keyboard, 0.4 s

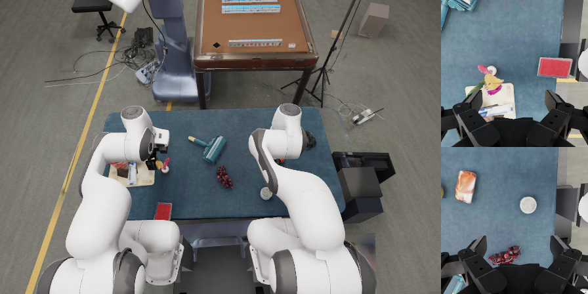R 208 932 478, -2 100 -4, -2 -4 -100, 85. L -300 918 478, -2 100 0, 2 0 -100, 85. Camera 1238, -2 86 50, 100 2 0

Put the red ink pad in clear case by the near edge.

L> a2 f27 s15 k1 e13 l3
